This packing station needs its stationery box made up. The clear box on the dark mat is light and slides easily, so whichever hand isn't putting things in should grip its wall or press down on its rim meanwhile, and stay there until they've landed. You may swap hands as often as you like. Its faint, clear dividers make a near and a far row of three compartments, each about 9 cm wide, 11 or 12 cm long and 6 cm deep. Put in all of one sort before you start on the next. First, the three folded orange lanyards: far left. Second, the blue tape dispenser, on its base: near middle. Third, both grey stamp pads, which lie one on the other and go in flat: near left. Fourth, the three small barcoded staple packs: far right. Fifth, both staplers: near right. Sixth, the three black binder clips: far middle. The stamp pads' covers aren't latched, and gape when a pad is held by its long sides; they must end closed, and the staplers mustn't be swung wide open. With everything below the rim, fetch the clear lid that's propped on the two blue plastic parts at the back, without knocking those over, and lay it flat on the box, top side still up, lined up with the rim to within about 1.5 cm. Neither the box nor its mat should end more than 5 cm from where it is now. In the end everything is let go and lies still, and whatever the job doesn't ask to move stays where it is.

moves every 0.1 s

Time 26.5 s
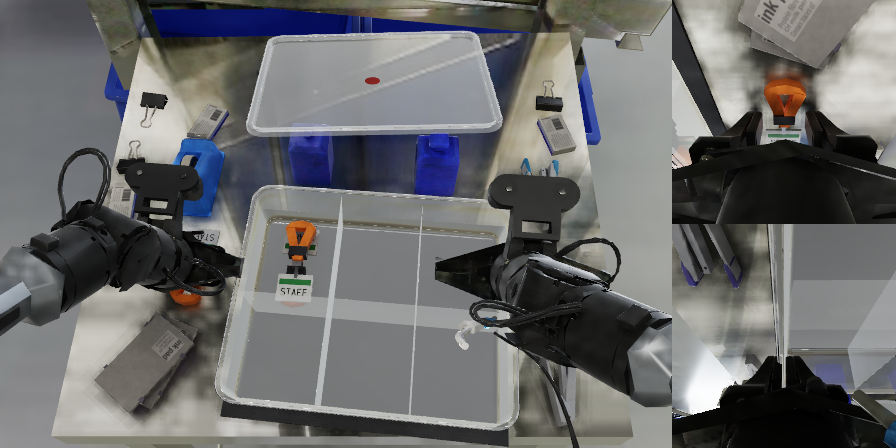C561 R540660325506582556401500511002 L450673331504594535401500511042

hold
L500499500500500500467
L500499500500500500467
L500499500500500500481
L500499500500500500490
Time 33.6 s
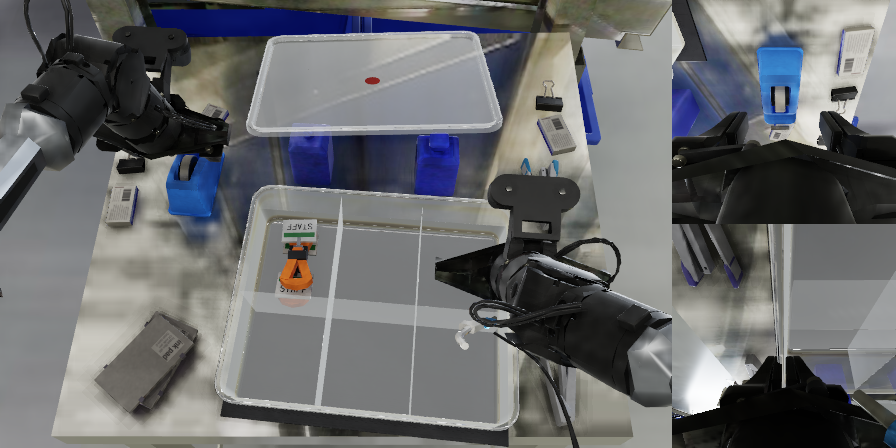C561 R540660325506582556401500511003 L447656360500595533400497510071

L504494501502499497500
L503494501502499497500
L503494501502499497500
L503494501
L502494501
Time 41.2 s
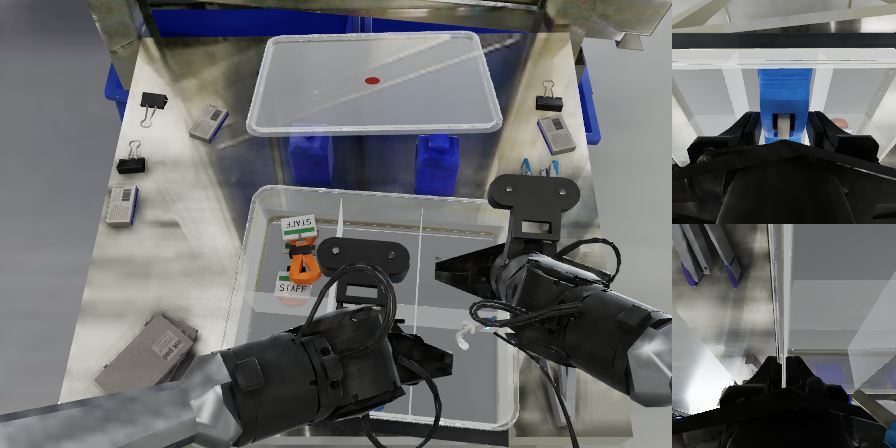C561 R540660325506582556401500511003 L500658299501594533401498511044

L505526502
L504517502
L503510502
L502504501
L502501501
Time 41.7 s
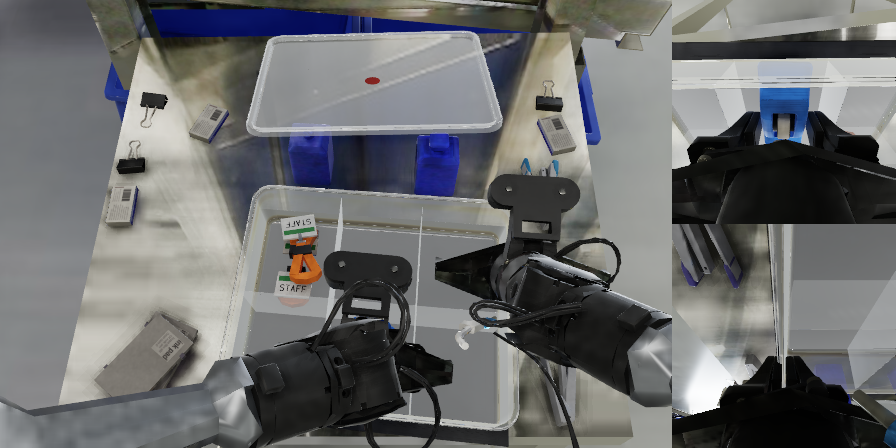C561 R540660325506582556401500511003 L501664300502594533401498511044

L501501500
hold
L501491500500499499514
L501482500500499499505
L500469500
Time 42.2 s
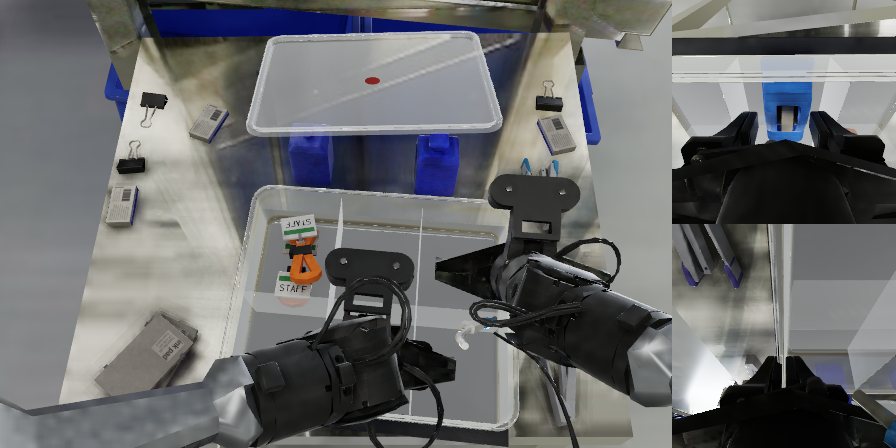C561 R540660325506582556401500511003 L502662300502594534401499511050

L499460499
L498469497
L498483496
L491494496498501500500
L485497497497503499500
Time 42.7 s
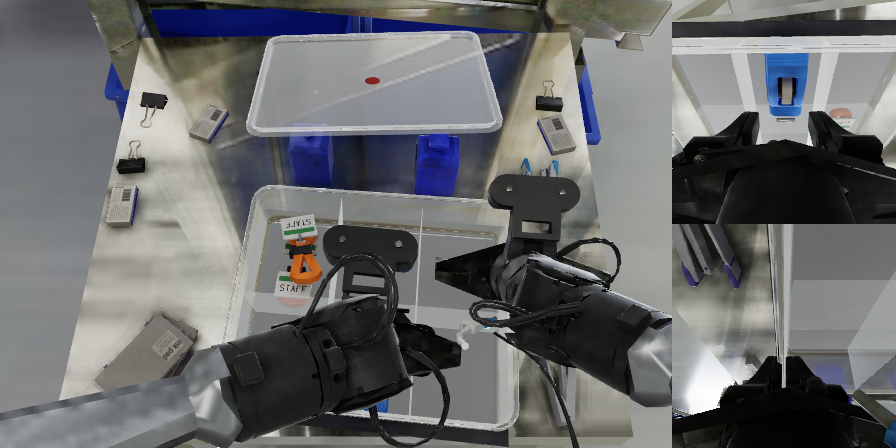C561 R540660325506582556401500511003 L501653301503594535401498512049

L461499499495510500500
L441501500493516501500
L429501501493521501500
L427502501492523500500
L427502501492524500512
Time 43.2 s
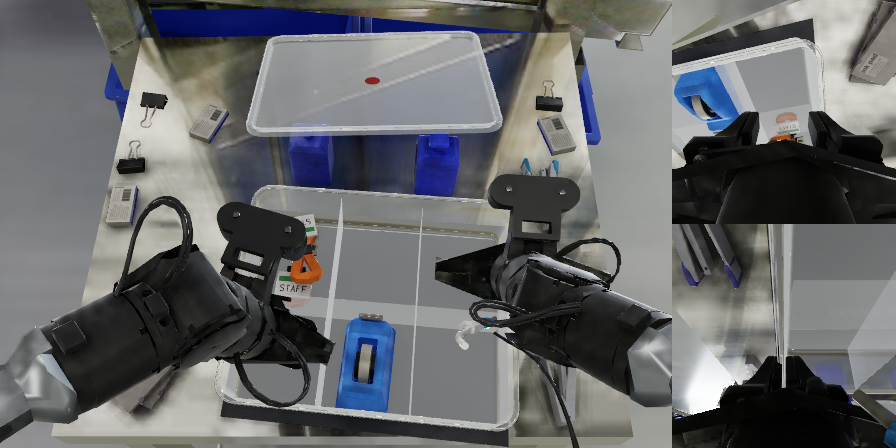C561 R540660325506582556401500511003 L473652303506596526406496534051

L428503501492524501512
L432504500492524501519
L435505498492523501513
L456517497493517500506
L476527496494511498500
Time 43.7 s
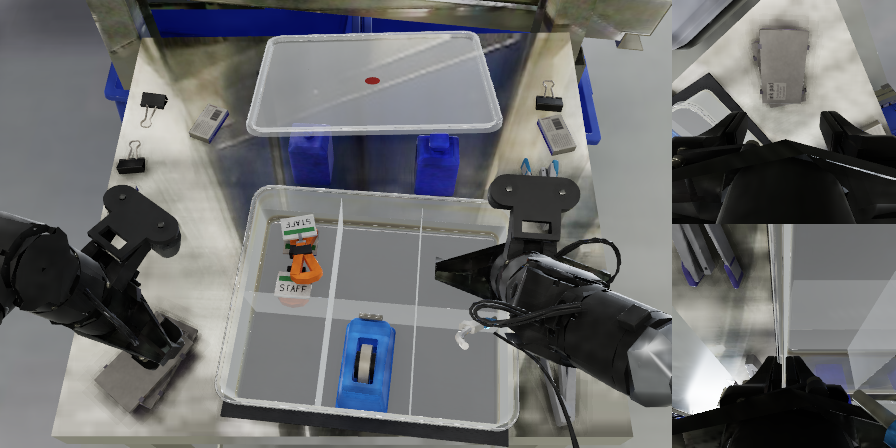C561 R540660325506582556401500511003 L444654306507598517421495561072

L494537496495505497500
L504541500497501496500
L508532501497499495500
L508521501498498495500
L508511500498498495500
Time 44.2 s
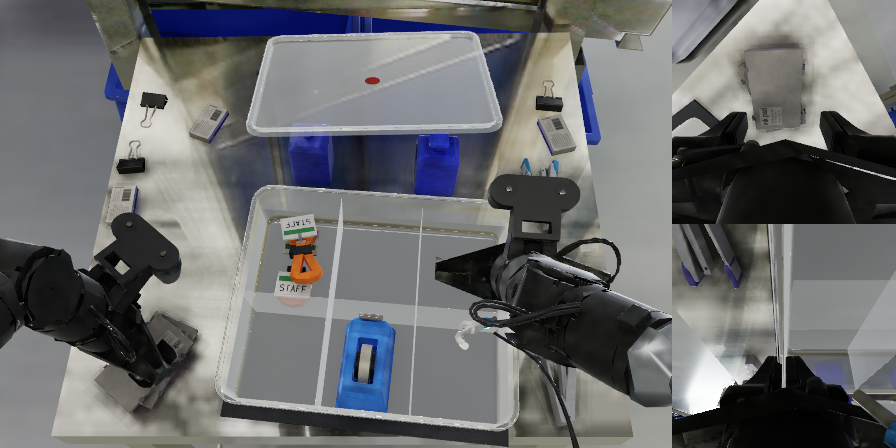C561 R540660325506582556401500511003 L442663305507599516424495565072

L508509499497497495500
L508508499497497496500
L508508499497497496500
L506506499497497497500
L504504499498498498500
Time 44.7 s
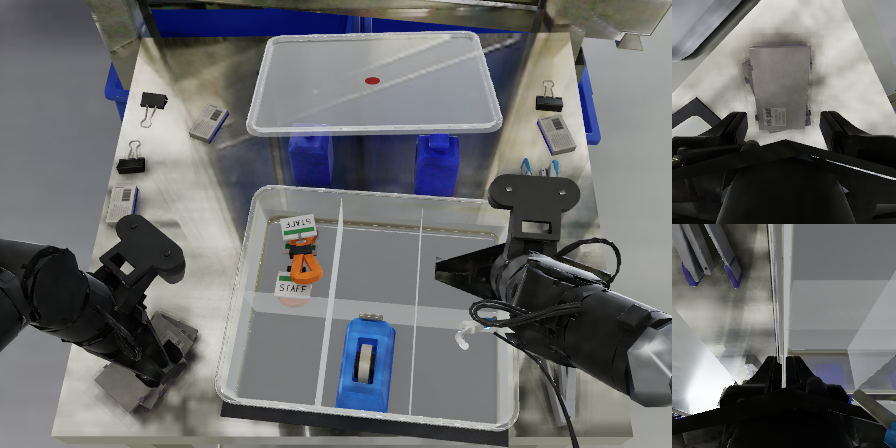C561 R540660325506582556401500511003 L443665305509599514423498564072

L502502499
hold
hold
hold
L504500505
L508499511
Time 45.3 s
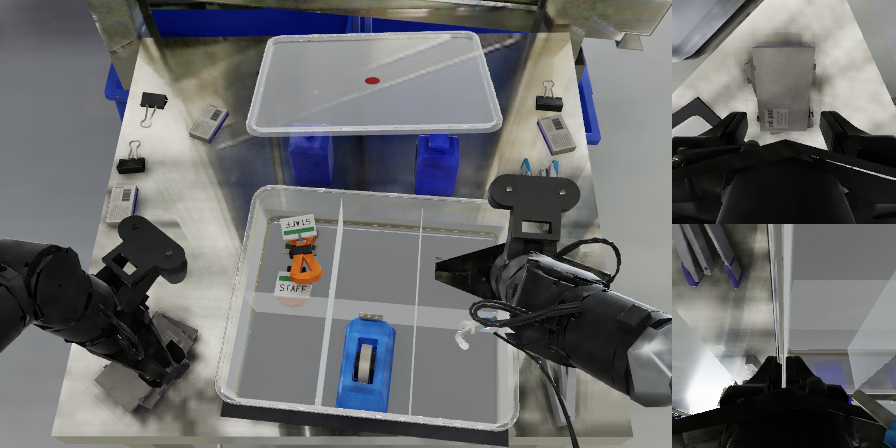C561 R540660325506582556401500511003 L444666305510599513422500563072

L511503515
L513506518
L510510513
L506512509
L503507505
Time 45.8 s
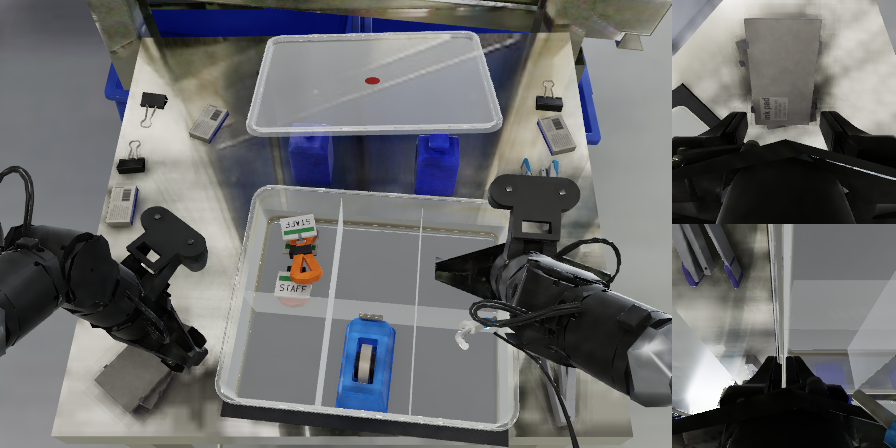C561 R540660325506582556401500511003 L447670310510599512422500562072

L502503502
hold
L502499500
L502499500
L502498499
L501499499
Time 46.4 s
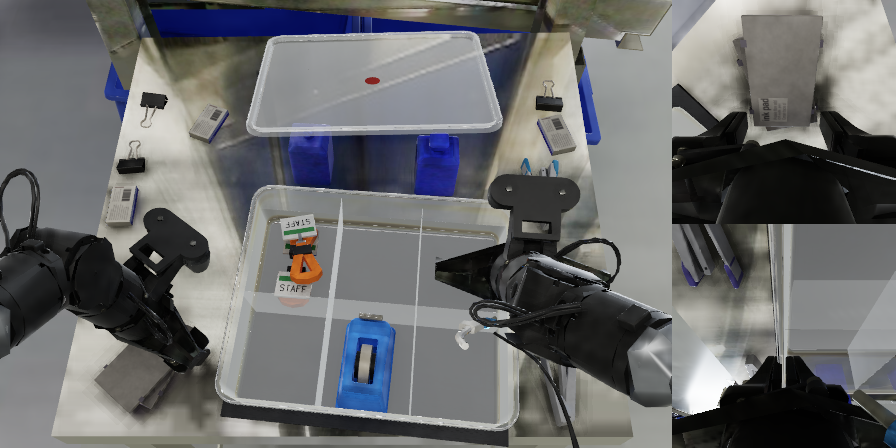C561 R540660325506582556401500511003 L447671310510599513422500562072

L501499500
hold
hold
L500498500501500499469
L500498500501500499469
L500498501501500499482
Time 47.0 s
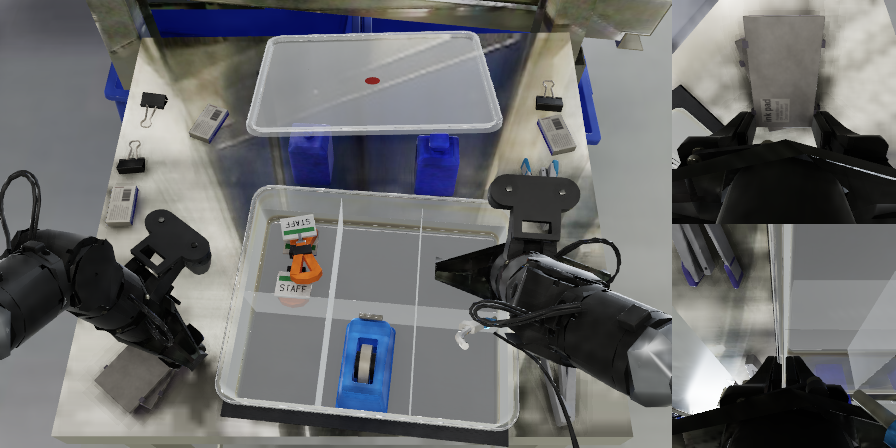C561 R540660325506582556401500511003 L448671310510599513422500563055

L499498501501500500487
L499499501500500500487
L500499501500500500487
L500490501501500499490
L500481500502500499490
L500460500505500498490
